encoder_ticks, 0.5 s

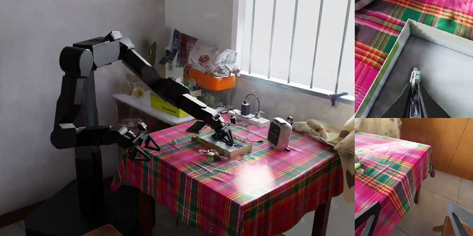R joints 4 16 -12 -105 -20 6 37, 440 -331 99, 92 -1 -39, -2 -100 -3, 99. L joints 53 3 -46 29 39 15 -33, 690 63 21, 67 -9 -74, -13 -99 0, 10. Camera 1045 -1661 792, -33 88 -34, 94 35 0
2093,2226,1909,857,1825,2112,2464,99,2655,2077,1522,2379,2491,2222,1672,10

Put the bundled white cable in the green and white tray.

2093,2226,1909,857,1825,2112,2464,99,2659,2079,1523,2380,2490,2223,1673,0
